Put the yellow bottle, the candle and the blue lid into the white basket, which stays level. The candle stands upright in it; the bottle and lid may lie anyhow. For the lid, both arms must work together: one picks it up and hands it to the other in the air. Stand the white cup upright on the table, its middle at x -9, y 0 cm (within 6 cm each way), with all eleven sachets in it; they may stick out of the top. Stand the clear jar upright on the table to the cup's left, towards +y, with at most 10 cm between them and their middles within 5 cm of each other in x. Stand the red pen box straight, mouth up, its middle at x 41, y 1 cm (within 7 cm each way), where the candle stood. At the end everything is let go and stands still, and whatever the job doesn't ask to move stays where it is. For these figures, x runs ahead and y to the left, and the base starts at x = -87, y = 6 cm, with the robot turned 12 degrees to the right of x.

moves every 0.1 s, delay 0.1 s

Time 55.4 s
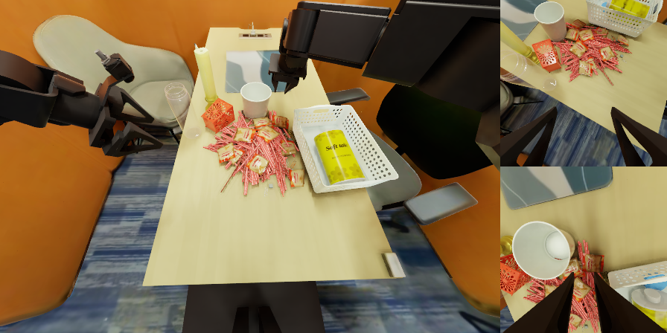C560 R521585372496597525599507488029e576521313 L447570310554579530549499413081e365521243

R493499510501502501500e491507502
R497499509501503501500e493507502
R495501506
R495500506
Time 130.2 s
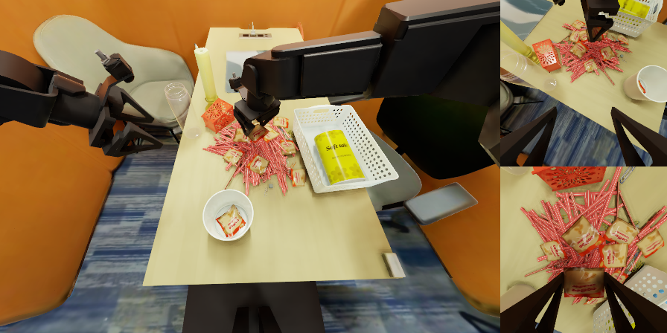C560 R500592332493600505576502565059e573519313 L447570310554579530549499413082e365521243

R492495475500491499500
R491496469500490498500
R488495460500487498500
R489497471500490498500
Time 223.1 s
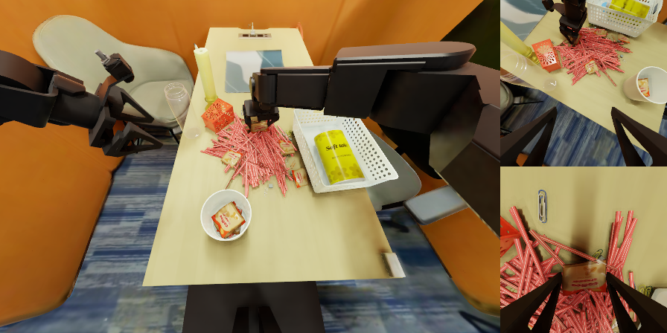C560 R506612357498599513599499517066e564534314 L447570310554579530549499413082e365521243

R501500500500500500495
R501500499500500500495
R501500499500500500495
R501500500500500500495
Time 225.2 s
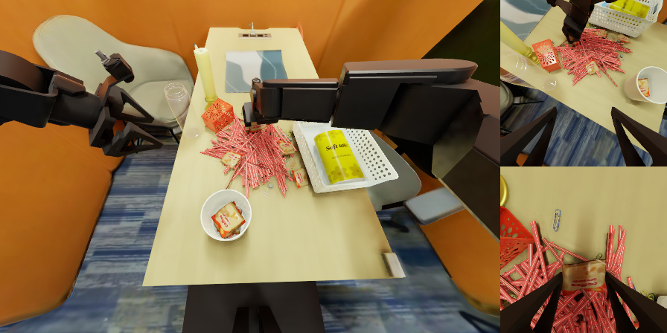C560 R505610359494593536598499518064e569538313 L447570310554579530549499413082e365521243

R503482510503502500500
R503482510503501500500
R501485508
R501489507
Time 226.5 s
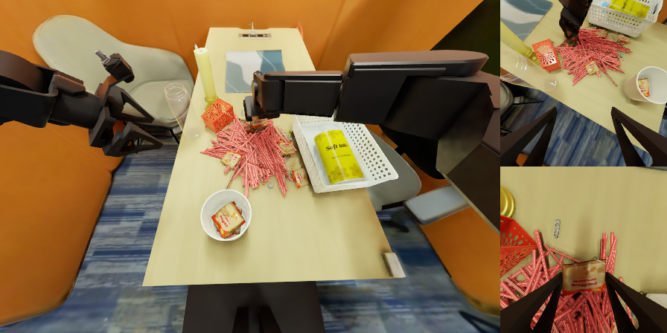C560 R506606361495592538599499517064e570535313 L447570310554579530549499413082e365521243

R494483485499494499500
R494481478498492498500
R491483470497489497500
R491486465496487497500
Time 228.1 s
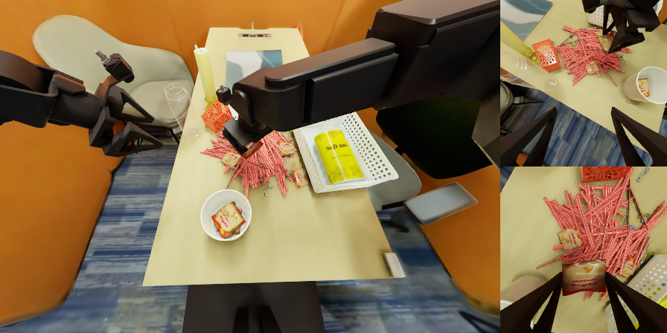C560 R495588316491598518572494569064e568517314 L447570310554579530549499413082e365521243

R488498459496485496500
R488500459496485496500e479500503
R489501460496485496500e478502503
R488502460496485497500
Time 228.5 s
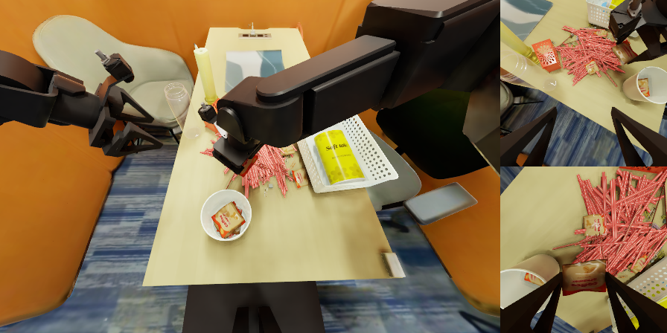C560 R491586300493599511556494582064e561515315 L447570310554579530549499413082e365521243

R488504458495485497500
R489505458495485496500
R491505462496486496500
R494505473497491497500
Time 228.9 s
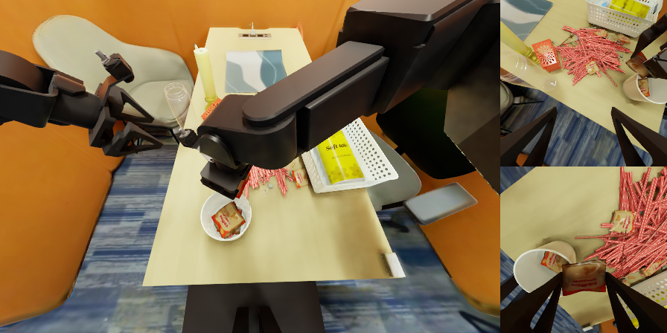C560 R487586286495600506540497592064e553515315 L447570310554579530549499413082e365521243

R496504478497493498500
R496505479497493498500
R495505477497492497500e479497499
R496505479497493497500e480496498
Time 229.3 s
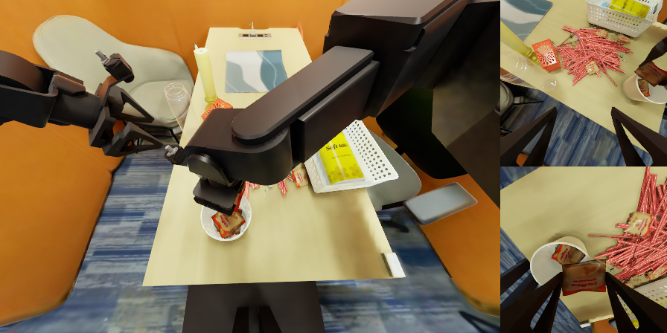C560 R486587280497600503534499594064e548515315 L447570310554579530549499413082e365521243

R497502487500495498500
R498501490500496499500
R498502489499496499500
R498503489499496498500
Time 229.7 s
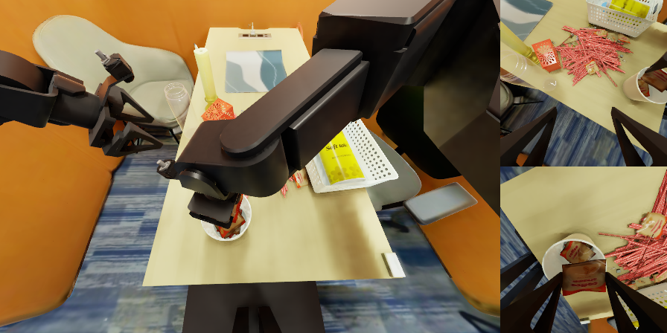C560 R485587276498600501528500596064e543514314 L447570310554579530549499413082e365521243

R498503488499496498500
R498503488499495498500
R499503492499497498500
R500503495
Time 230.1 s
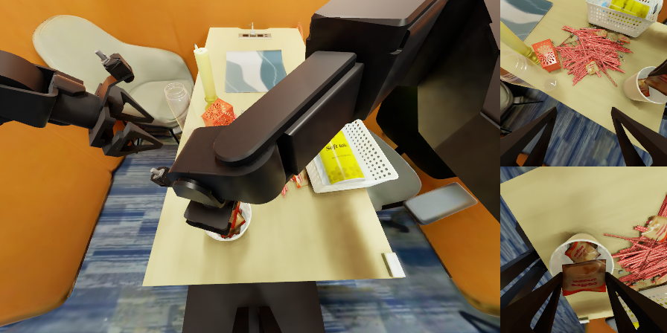C560 R484587273499600500525500597064e541514314 L447570310554579530549499413082e365521243

R500503496
R500503496
R500503496
R500503496
R500502497
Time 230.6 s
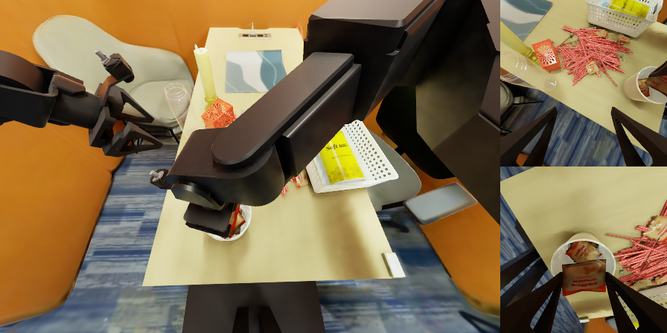C560 R484587273499600500524500597064e540514314 L447570310554579530549499413082e365521243

hold
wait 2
R500504501
R501507503
R502509505
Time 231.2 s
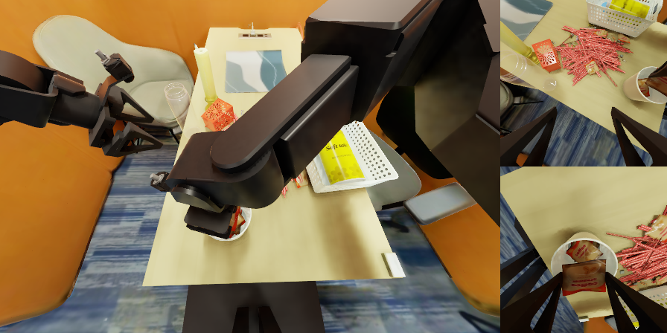C560 R485588272501600500523500597064e539515314 L447570310554579530549499413082e365521243

R501509506
R500510504
R500510503
R500510503
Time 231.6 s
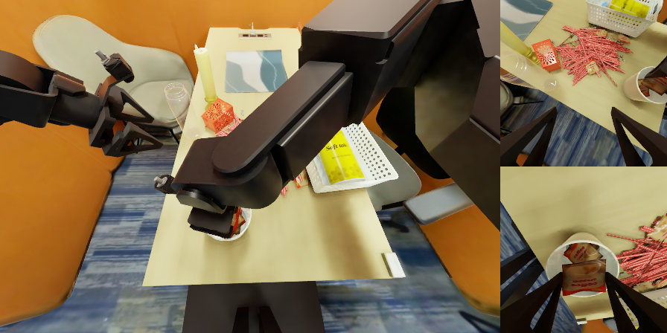C560 R485591273501600501522499597064e539516314 L447570310554579530549499413082e365521243

R500509503
R500509502
R500509502
R500509502
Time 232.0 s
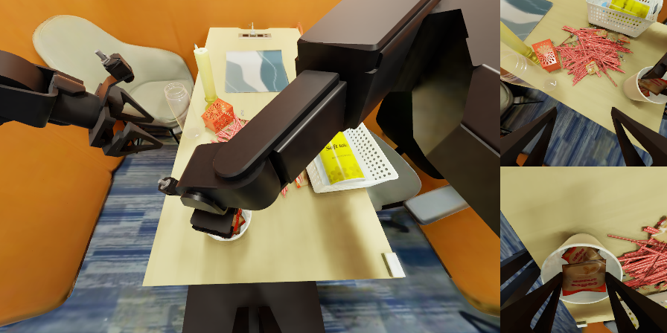C560 R485594273501600501522499597064e539517314 L447570310554579530549499413082e365521243

R500508502
R500507501
R500507501
R500506502e506512501
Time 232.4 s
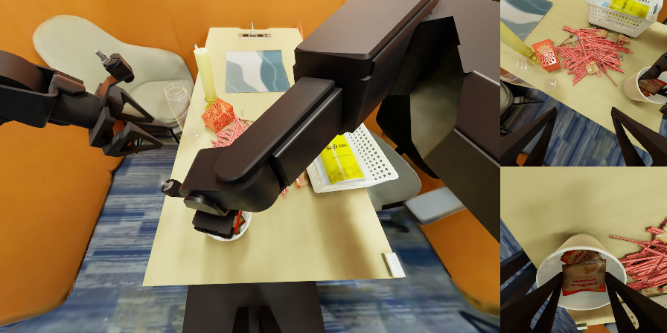C560 R485596273501600501523499597064e539519314 L447570310554579530549499413082e365521243

R500505501e506512501
R500504500498502501514
R500502502499501501505
R500501503
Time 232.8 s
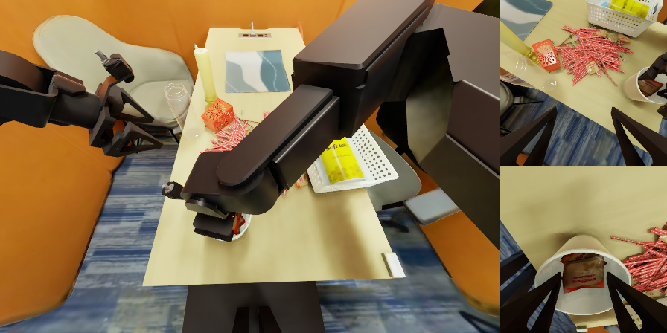C560 R485597273501600500522500598070e539522314 L447570310554579530549499413082e365521243

R500501504
R500501502
hold
hold
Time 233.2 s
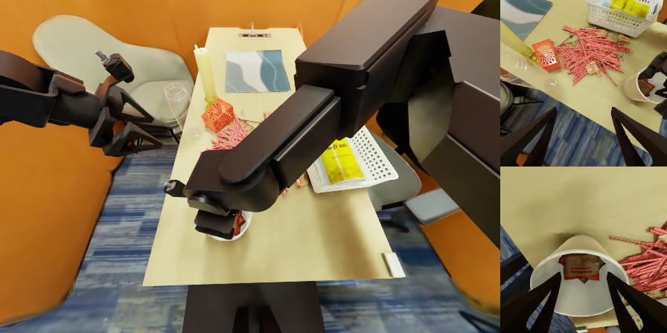C560 R485598273500600500523500597069e540522314 L447570310554579530549499413082e365521243

hold
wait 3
R500496503 L505504501498499502480
R500493506 L511508502497497504480
R499486506 L523513502495496505490
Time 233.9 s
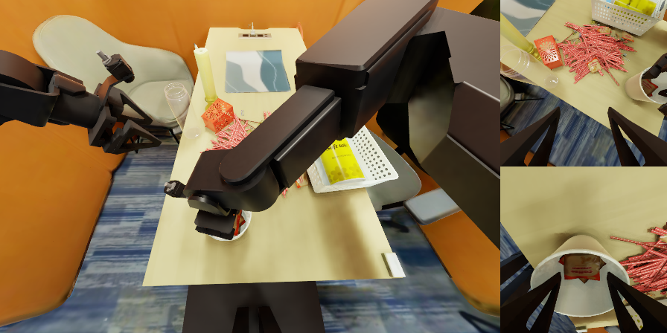C560 R485597273500600499522501597069e541522315 L445571312549581531555499416060e366522246

R499482505 L534517500494497506500
R499475504 L539519500494496507500
R500470504 L538520500493495508500
R500471503 L536517498494497507500
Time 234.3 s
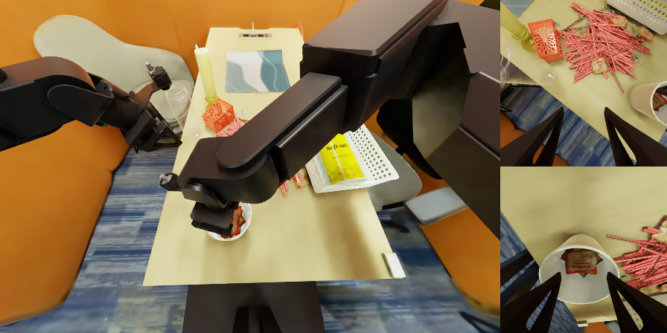C560 R485592274501600498524502597069e542519315 L454578314537588528564498423061e371527258

R506480503502500502500 L535517500494497507500
R513487504e513480499 L534518502494495508500
R515491504502500501500e514481499 L533516503495496507500
R520488508504500502500 L532518504494495506500
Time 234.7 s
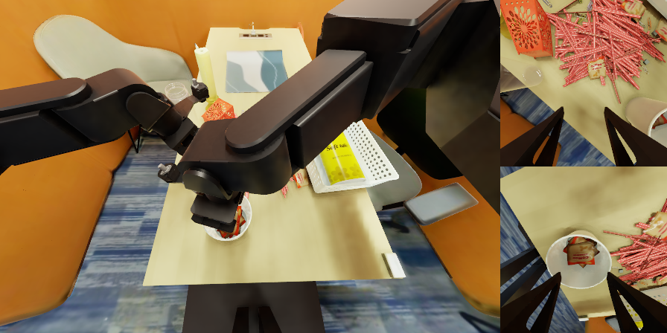C560 R487586275498600498525502597069e548514315 L468587314524595521571497430061e383535278

R527488507503500503500 L526522509494492508500
R528488507503500503500 L525521508495494507500
R529487508504500503500 L521517506496496506500
R532486507503500504500 L515514506497496505500e528490523
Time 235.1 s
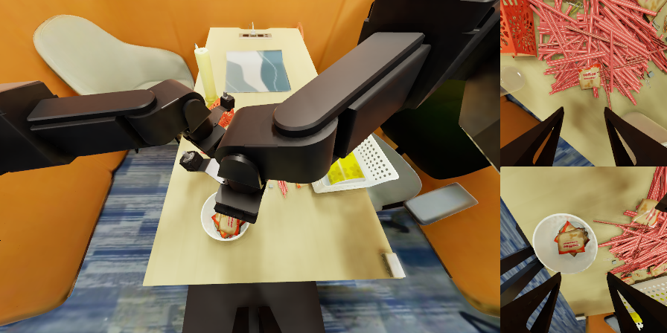C560 R496583278494600500527502596069e559511314 L475594316514598515578499437061e395539290

R539485509503502504500 L514514507497496505500e528487523
R528488507503501502500 L509507506499498505500
R526487506503500502500 L508507505499498503500
R529486507504499503500 L506508503498498503500
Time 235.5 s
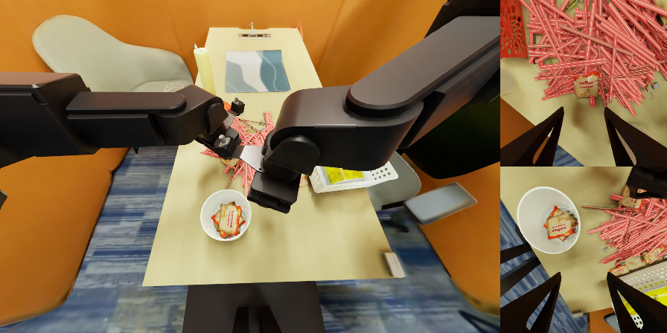C560 R507580281489599501528502596069e580508310 L479599318508599511581501441061e404536297

R539485511504503504500 L506509503498498502500e515491511
R528489507503502503500 L506507502e513489509
R526489505503501503500 L502501503
R529487506503500503500 L503499504
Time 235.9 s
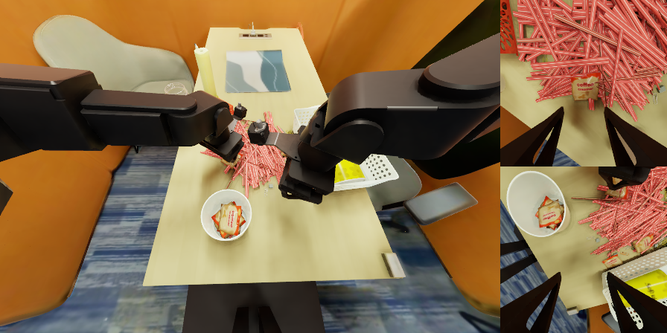C560 R518576284484599504531501595069e596505302 L480602318506599509582500443061e406535299

R539484511504503503500 L503499503
R527488509503503502500e541498467 L503499502e506490505
R525489507502502503500e537501466 L503499502e507489505
R525487506503500505500 L502497503
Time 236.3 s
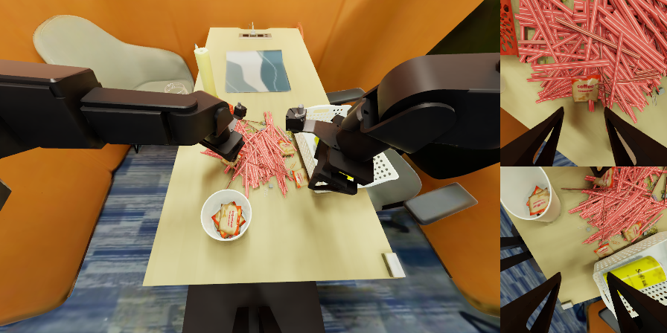C560 R530572287479598506530501595069e616504287 L480602318505599509582501443061e407534299

R537487513503506505500 L502499502
R525488512503504503500
R524486514504504503500
R526484512504501504500
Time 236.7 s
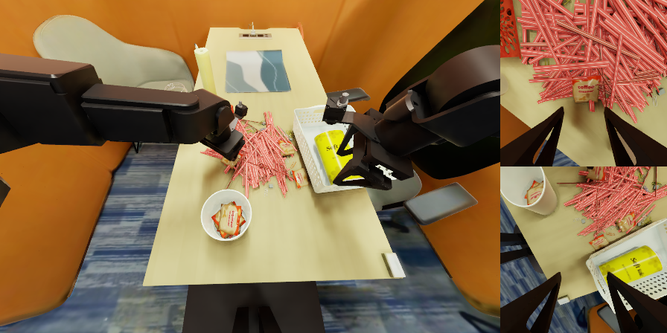C560 R541570289474596507533502594069e630505270 L481602319505599510582501443061e408532300

R535483516504506505500
R526485515504506503500 Le503492503
R519487512504503503500 Le503493503
R516487509503501503500
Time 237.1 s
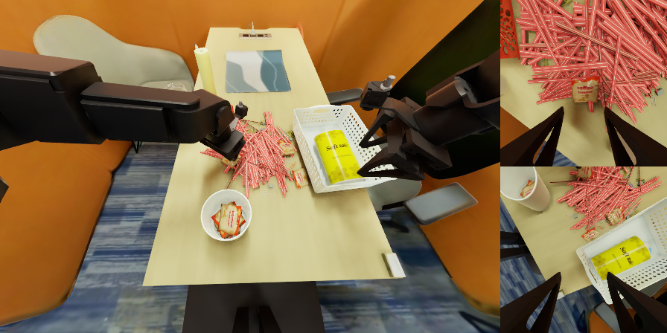C560 R552567292470595510537502593069e637506257 L481602319506599510582501443061e408531300

R518488511503503503500
R514488510503503502500
R510489508503502501500
R508489507503501502500
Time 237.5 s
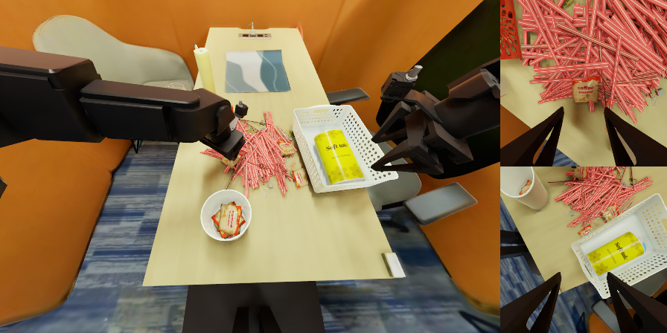C560 R558565294468594511539502592069e640507249 L481602319505599510582501443061e408530301

R508490506503501502500
R507491506502501501500
R506490506503501501500
R506490506503501501500
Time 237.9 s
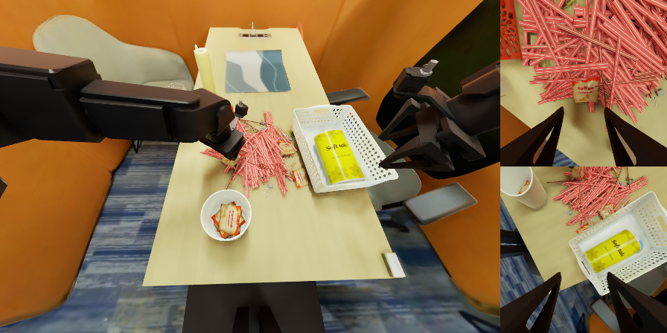C560 R560564295467593512539502592069e641508246 L481602319506599510582501443061e408530301

R505490505503501501500
R502492505
R499492504
R499492503
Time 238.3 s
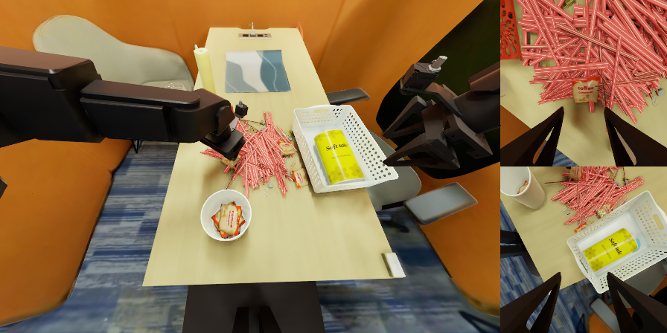C560 R562564296466593513540502592069e641508244 L481602319505599510582501443061e408530301

R499493503
R499493503
R499495502
R499497501
R499498501
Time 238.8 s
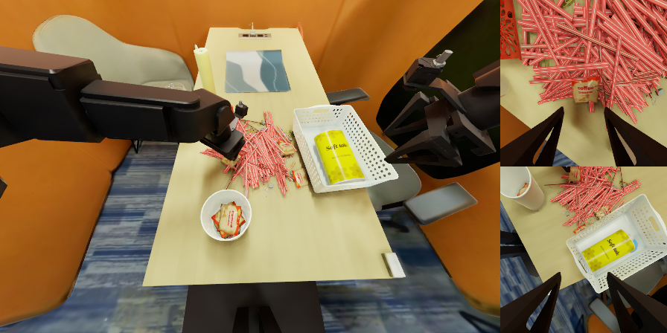C560 R562562296466593514540500592069e641508244 L481602319505599510582501443061e408530301

hold
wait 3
L501503500
L502507501
L503510501499499500500
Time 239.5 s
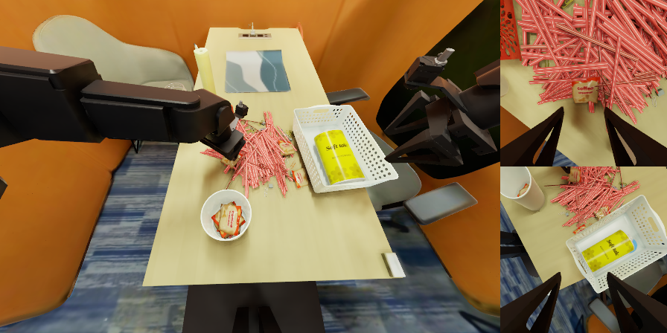C560 R562562297466593515540500592069e641508244 L481602319506599510582501443061e409531301

L502511503499498499500
L501513500
L500513499
L500511500
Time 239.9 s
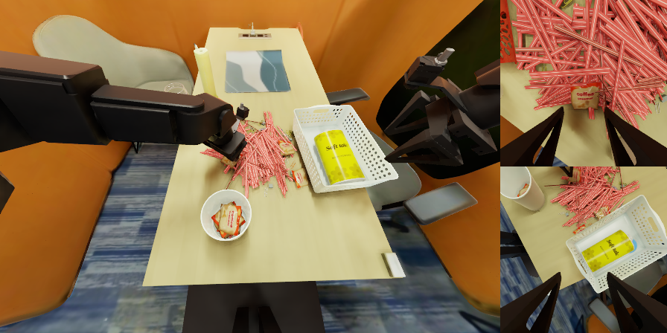C560 R562562297466593515540500592069e641508244 L482605320506599510583501444061e410533301

L500510500
L500511499
L499511499
L499510499
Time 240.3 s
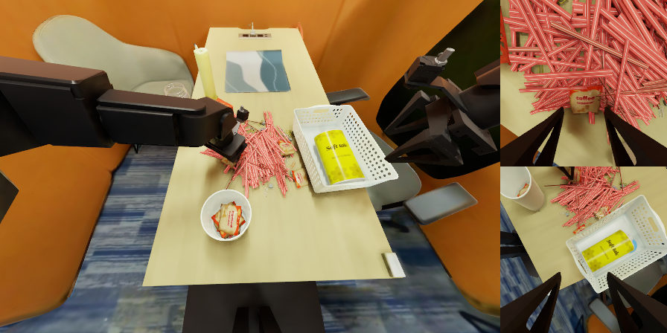C560 R562562297466593515540500592069e641508244 L482608320507599510583500444061e410534301

L499509499
L500508500
L500508499
L500506500
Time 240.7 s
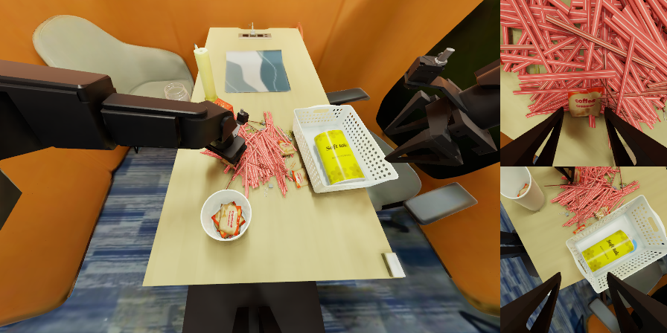C560 R562562297466593515540500592069e641508244 L482610320507599509583500444061e410535301

L499504500
L499503500
L499503500
L499503500
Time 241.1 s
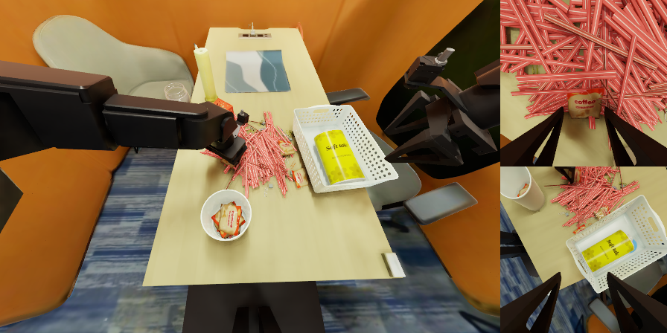C560 R562562297466593515540500592069e641508244 L482610320507599509583500444061e410536301

L499503499
hold
hold
hold
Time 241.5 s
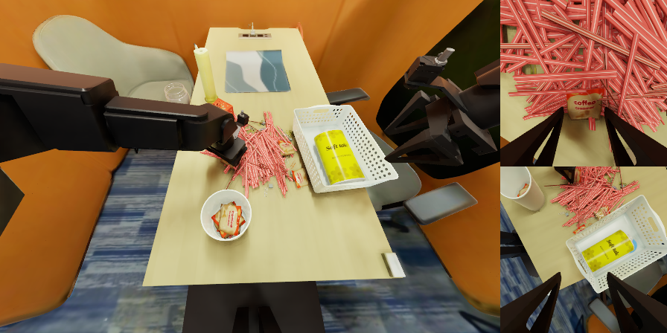C560 R562562297466593515540500592069e641508244 L482611320507599510583500444061e410537301

hold
hold
hold
L500501500
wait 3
L500500500500500500495
L500500500500500500495
L500500500500500500495
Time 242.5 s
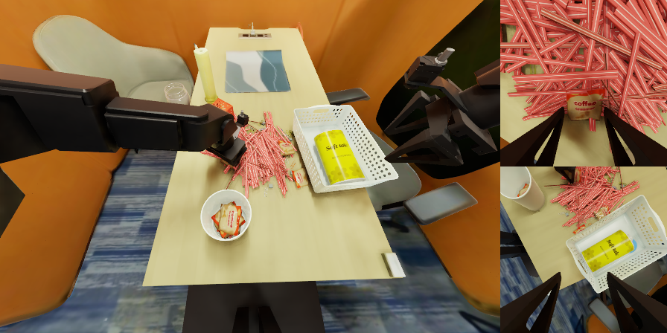C560 R562562297466593515540500592069e641508244 L482611320506599509583500444057e410537301

L500500500500500500495
L500500500500500500495
L500500500500500500495
L500500500500500500495
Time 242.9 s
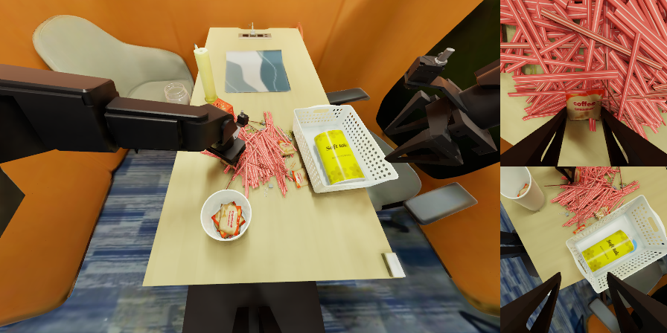C560 R562562297466593515540500592069e641508244 L482611320506599509583500444050e410537301

L500500500500500500495
L500500500500500500495
L500500500500500500495
L500499500500500500508
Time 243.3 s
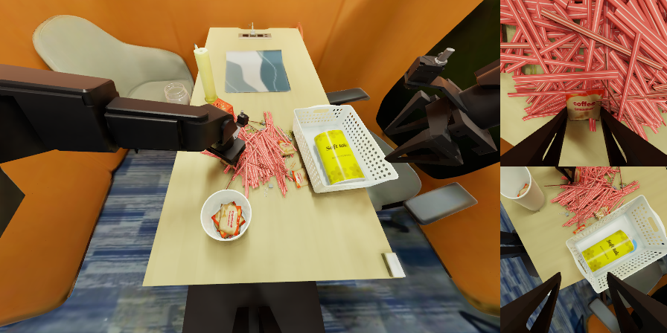C560 R562562297466593515540500592069e641508244 L482611320506599510583500444048e410537301

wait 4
L499499499
L498499498
L498499497
L497498496
L497498495
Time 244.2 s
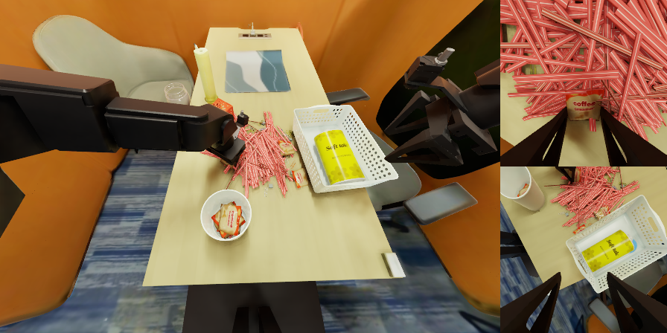C560 R562562297466593515540500592069e641508244 L482611320506599510583500444049e410537301

L497498494
L498496498
L499494502
L498490504501499500500
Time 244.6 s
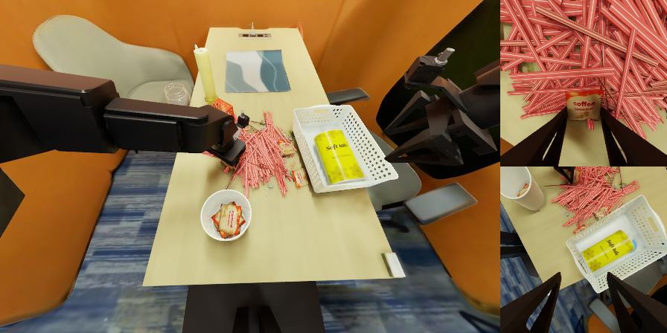C560 R562562297466593515540500592069e641508244 L482611319507599509583500444049e410537301

L498488504
L499484503502500500500
L500480504
L500484503
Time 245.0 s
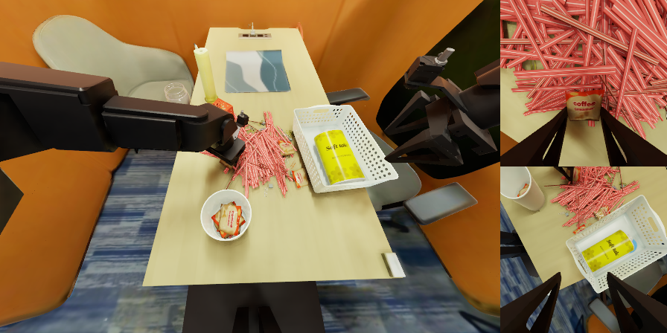C560 R562562297466593515540500592069e641508244 L482609319505599510583501444049e410536301

L500490502
L499493501
L499493501
L499493501
L499493502
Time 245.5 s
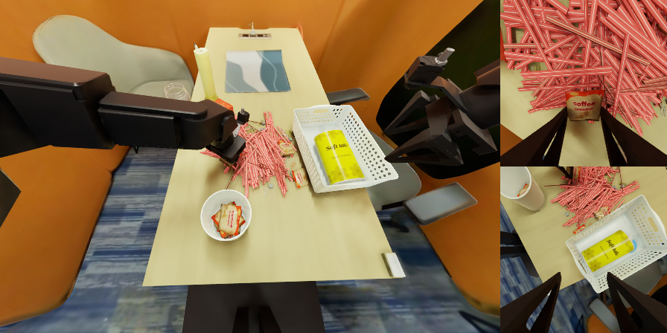C560 R562562297466593515540500592069e641508244 L482608319506599510583501444049e410534301

L498494503
L497496502
L498498500
hold
